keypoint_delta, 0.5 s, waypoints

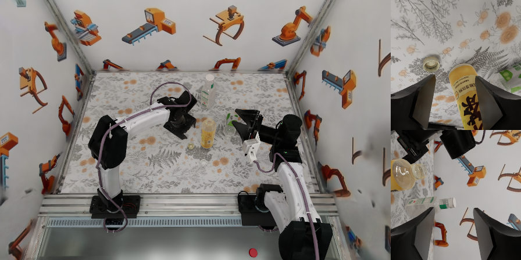R 156 668 426, -92 5 38, 5 -97 26, 54. L -27 859 477, 9 96 28, 57 -28 78, 56. Camera 944, 1 87 49, 100 -1 0

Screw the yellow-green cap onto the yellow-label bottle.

R500501500500505498500497502 L506528491483525456492495454
